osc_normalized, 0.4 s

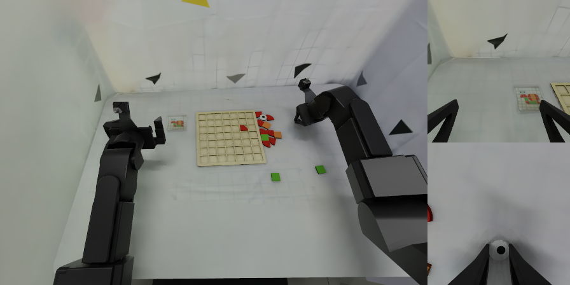R 625 -277 14, 32 12 -94, 35 -94 0, 23. L 549 233 109, 93 3 -38, 3 -100 1, 99. Base. Camera 220 24 555, 50 0 -87, 0 -100 0

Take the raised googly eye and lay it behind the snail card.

[-0.037, 0.110, 0.190, 0.007, -0.003, 0.006, 0.76, 0.000, 0.000, 0.000, 0.000, 0.000, 0.000, -0.99, 0.000, 0.000, 0.000]
